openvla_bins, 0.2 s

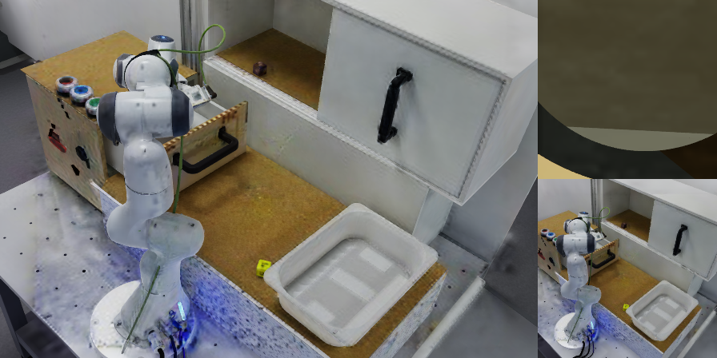R -363 -159 1950, -15 77 62, 67 -38 64, 61. Camera 1266, 6 -75 -65

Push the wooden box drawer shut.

131 121 118 129 128 128 199
